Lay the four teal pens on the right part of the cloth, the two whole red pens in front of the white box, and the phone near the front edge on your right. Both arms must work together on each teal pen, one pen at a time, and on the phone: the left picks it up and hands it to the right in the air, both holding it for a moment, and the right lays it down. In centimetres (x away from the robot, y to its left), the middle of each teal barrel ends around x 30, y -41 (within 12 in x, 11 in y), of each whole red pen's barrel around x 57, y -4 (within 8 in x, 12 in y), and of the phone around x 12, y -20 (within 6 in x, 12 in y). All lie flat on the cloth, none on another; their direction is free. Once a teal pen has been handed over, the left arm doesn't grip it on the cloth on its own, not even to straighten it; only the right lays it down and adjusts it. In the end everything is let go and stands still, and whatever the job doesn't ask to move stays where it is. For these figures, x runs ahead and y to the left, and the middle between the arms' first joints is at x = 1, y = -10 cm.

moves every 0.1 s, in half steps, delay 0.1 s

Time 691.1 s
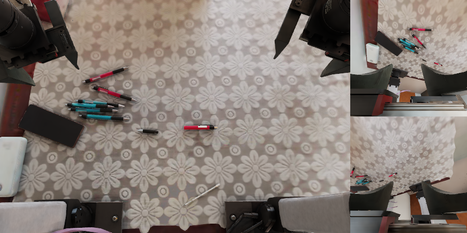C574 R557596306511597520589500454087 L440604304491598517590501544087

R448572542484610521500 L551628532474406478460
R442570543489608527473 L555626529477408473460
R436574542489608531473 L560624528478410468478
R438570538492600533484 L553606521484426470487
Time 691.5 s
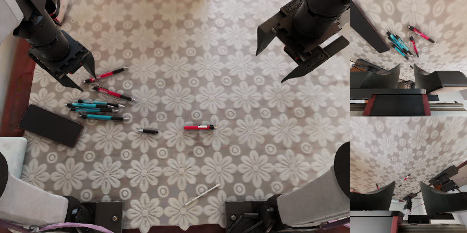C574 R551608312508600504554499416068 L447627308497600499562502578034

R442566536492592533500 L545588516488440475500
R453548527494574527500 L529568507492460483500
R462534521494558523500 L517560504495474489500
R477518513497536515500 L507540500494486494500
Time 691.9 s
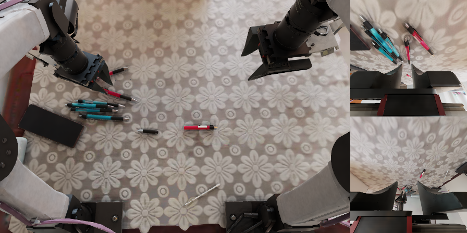C574 R543619317495600500515501401060 L453642310508600495540501592027

R484506509499522509500 L503520499496490495500
R493500507499512504500 L501508503499494497500
R496500507501506503500 L499504502
R496500507 L499504502
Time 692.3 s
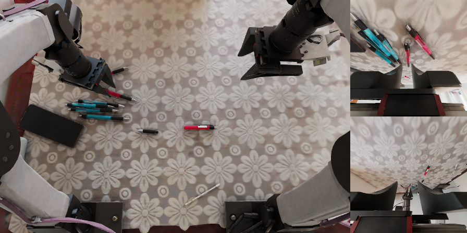C574 R542621317491600500504500400060 L454645310509599494537502593027

R496500507 L499504502
R497500505
R498500503
hold
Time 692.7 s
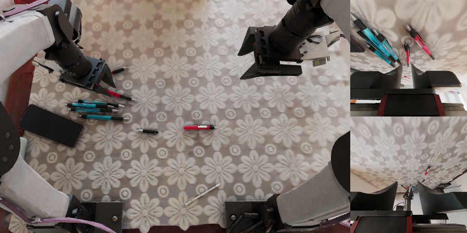C574 R542621318490600500503500400060 L454646310510599494536502593027

hold
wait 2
L496506495500498500500
L494510491500496500500
L496516492
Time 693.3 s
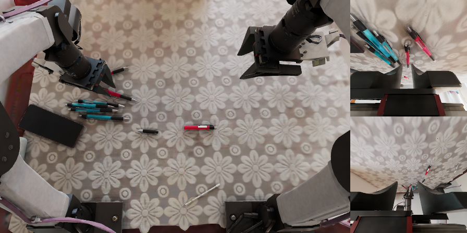C574 R541621318490600500502500400060 L453647310510599494535502594027

L498516499
L502516504
L502520504
L502518504
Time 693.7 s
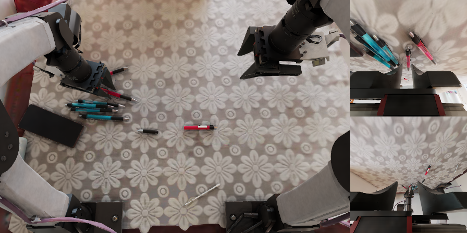C574 R541621318490600500502500400060 L453650310510599495533501594027

L502514504
L502506504
L502502504
hold
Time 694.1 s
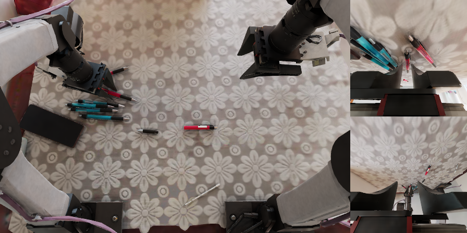C574 R541621318490600500502500400060 L453652310511599494533502594027

hold
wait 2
L501502503499500502473
L501502503499500502473
L499500502499500502490
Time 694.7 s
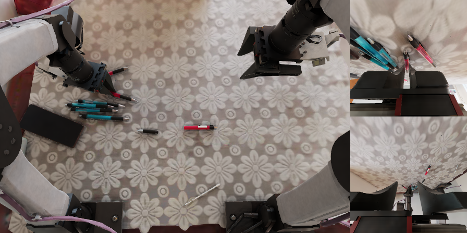C574 R541621318490600500502500400060 L453652310512599494533502594010

L499500502499502502492
L499500502499502502492
L497500501501500503492
L499488509
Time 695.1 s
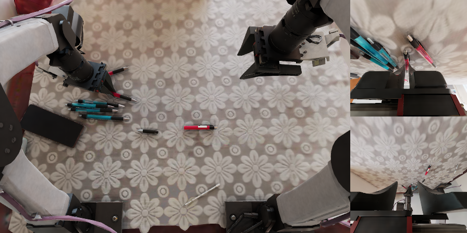C574 R541621318490600500502500400060 L453652310512599494533502594009

L499476519
L501460524
L501446524
L507434533507500500492
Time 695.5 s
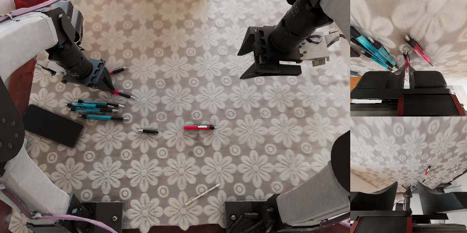C574 R541621318490600500502500400060 L453649312511599492532504595009

L513426542507500500492
L527438583516492498492
L537456614521482494492
L547474632523474494492
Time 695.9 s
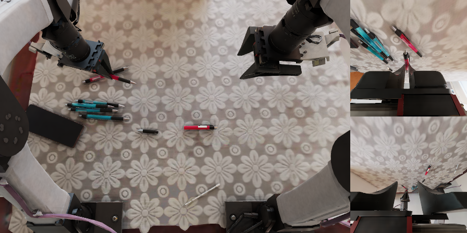C574 R541621318490600500502500400060 L455640322510599496531500595009

L552482635523468491492
L556482640526466491492
L557482646528464490492
L553484634526466491492
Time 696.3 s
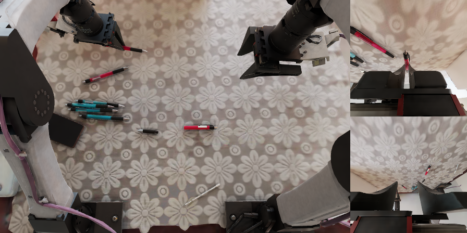C574 R541621318490600500502500400060 L462641345511599510517488598009

L546490619522470493492
L531506588517476497492
L519518561511482498492
L511526538507490500492
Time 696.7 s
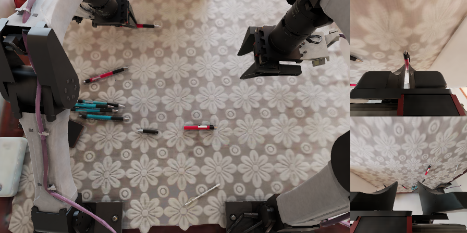C574 R541621318490600500502500400060 L468644363511597521503478598009

L507528529506494499492
L507520519506498499492
L506512513506500499492
L506500506
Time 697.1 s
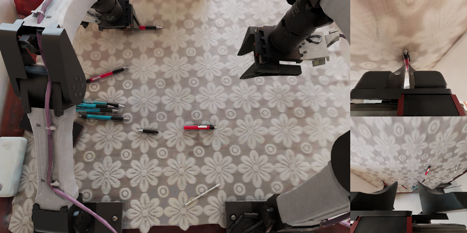C574 R541621318490600500502500400060 L469651367510597523500477597009

L506502499
L506502494
L506502494
L506500494
L506500494
L504500493
L504500493
L504500493
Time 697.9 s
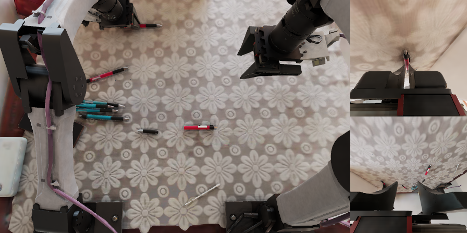C574 R541621318490600500502500400060 L469651368510596525500475597009

L504500493
L503500495
L503500495
L503500495
L501500498500500500518
L499498502500500500518
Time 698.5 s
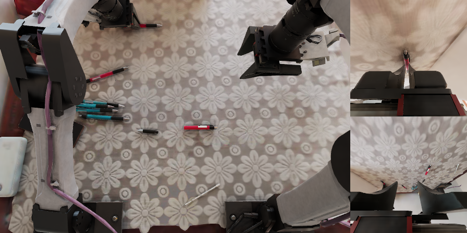C574 R541621318490600500502500400060 L469651368511596525499475597010

L497500501500500500515
L494502501
L495488504
L496476507
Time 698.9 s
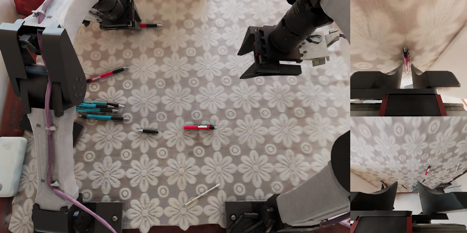C574 R541621318490600500502500400060 L470650368511596525499474597025

L496446507514500497500
L492420519535500494500
L467408471525490495500
L442398428512480496500
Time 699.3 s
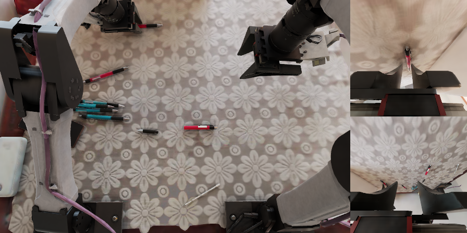C574 R541621318490600500502500400060 L470650364511596527500473596026

L425410407496472495500
L407430402486462496500
L397456395474458495500
L398472389470456494500
